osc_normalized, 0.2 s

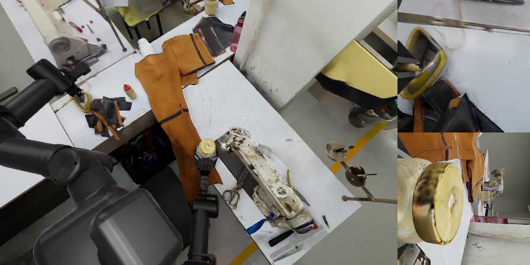R 367 136 42, 66 73 -17, 75 -67 0, 87. L 0 747 129, -3 25 -97, 16 -96 -25, 11. Camera 213 -2 1038, 16 22 -96, 80 -60 0

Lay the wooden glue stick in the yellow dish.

[0.000, 0.000, 0.000, 0.000, 0.000, 0.000, 0.13, -0.027, 0.031, -0.011, 0.003, 0.019, 0.026, 1.00]
